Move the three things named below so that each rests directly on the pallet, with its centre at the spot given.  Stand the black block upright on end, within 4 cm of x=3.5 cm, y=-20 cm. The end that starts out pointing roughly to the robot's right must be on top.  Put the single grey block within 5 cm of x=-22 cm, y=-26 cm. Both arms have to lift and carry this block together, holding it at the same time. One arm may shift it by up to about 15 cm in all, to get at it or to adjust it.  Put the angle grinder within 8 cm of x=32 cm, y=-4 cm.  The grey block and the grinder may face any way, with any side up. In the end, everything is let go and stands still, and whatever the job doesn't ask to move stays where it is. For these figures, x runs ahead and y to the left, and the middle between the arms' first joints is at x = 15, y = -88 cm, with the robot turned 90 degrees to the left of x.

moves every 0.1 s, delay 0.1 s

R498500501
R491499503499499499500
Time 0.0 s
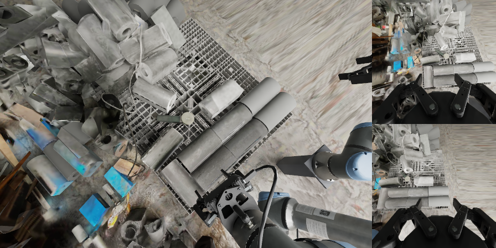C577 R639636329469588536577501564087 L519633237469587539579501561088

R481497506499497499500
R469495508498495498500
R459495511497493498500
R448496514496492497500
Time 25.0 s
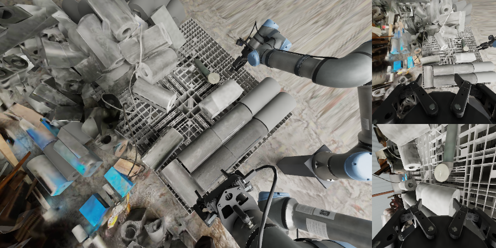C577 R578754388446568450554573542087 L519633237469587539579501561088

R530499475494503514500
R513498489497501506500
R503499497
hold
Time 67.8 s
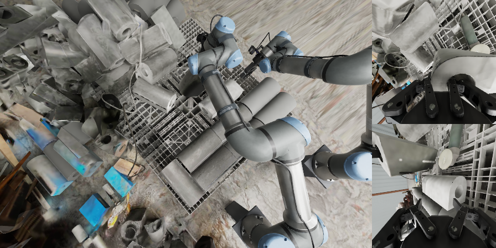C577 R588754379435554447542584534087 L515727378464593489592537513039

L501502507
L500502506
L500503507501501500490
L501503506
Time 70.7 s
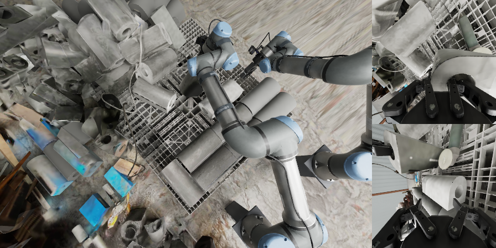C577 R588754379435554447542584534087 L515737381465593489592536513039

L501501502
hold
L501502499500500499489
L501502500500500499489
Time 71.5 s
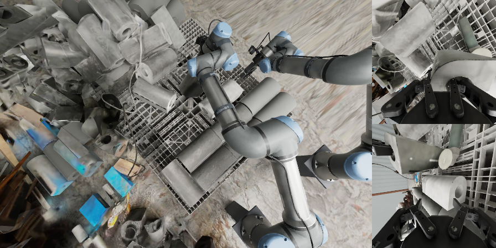C577 R588754379435554447542584534087 L515737382465593490592536513042

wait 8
L496500499500500498500
L493501497501500497500
L487502497502500495500
L483503497503501494500
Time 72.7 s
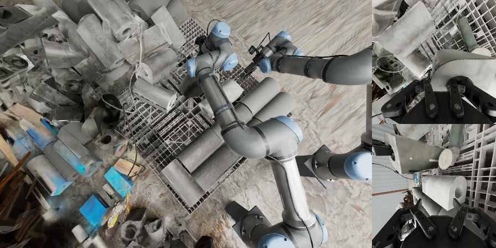C577 R588754379435554447542584534087 L514737381467594491593534513042

L484501499503501494500
L484501498503501494507
L484501498503500494507
L482501498504500493507
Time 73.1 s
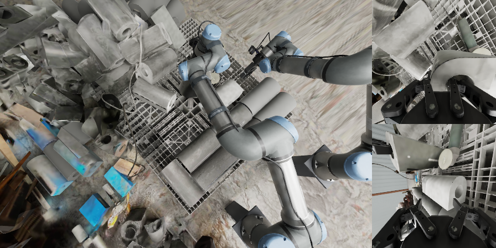C577 R588754379435554447542584534087 L509738380475597494596526513045

L487500499503500495500
L488500499503501495500
L487501499503501495500
L483501499504500493500
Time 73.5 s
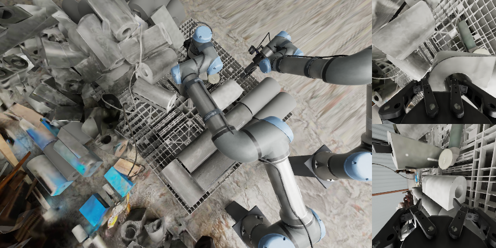C577 R588754379435554447542584534087 L504739380482598498597518513049

L487501499503500495500
L488502499503500495505
L487505499502500494505
L487504499503500494505
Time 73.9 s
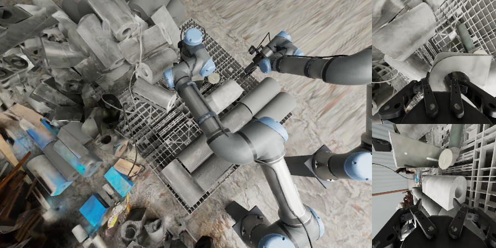C577 R588754379435554447542584534087 L499739379490599503599510514053

L486504499503500494500
L488505498503501495500
L491490498501500496512
L496475497500500499512
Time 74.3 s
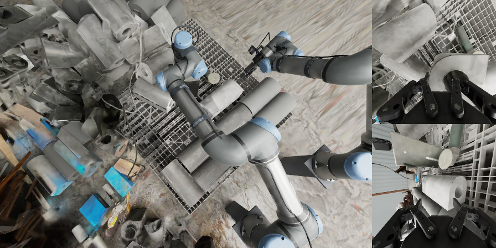C577 R588754379435554447542584534087 L495739379496600506599503514054

L499464496500500500511
L500461496
L503465485
L505468474
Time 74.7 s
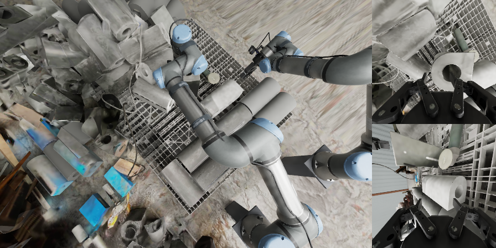C577 R588754379435554447542584534087 L496728377497600506599503513065

L505477473500499500508
L503485481500499500508
L502492487500500500508
L502492486
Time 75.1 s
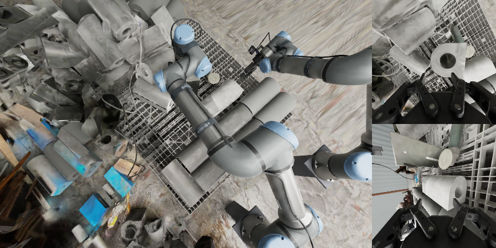C577 R588754379435554447542584534087 L498720369497600505599502514073

L501491486
L501491486
L501493489
L501493489501500500505
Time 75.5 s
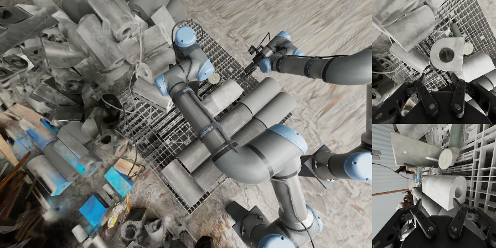C577 R588754379435554447542584534087 L499717364497600505599502514073

L501493488501500500505
L501491486500500500505
L502491486
L502491486
